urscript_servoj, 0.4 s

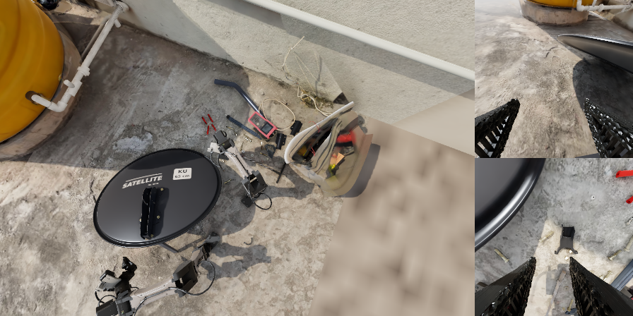R joints -13 95 75 -64 -8 -44, 317 -277 111, 13 11 -99, 52 -85 -3, 51. L joints 63 91 94 -60 50 47, 278 497 297, 83 -4 -55, -1 -100 4, 94. Camera 95 -166 1301, 12 -12 -99, -74 -68 0
servoj([-0.2311, 1.6645, 1.3173, -1.1211, -0.1427, -0.7721]) # right
rq_move(116) # right
servoj([1.1062, 1.5900, 1.6429, -1.0559, 0.8656, 0.8208]) # left
rq_move(0) # left

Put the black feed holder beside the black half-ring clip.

servoj([-0.2689, 1.7701, 1.3132, -1.0061, -0.1335, -0.8453]) # right
rq_move(113) # right
